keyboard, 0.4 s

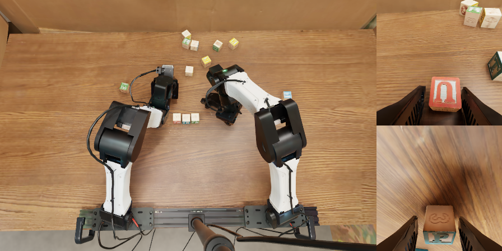R 163 869 328, 22 97 -12, 47 0 88, 46. L -80 871 496, 5 50 87, 100 1 -6, 39. Camera 893, 0 95 32, 100 0 0

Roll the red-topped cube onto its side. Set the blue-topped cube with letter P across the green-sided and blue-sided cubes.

R> w1 x24 L> d1 r7 w2 i1 x17
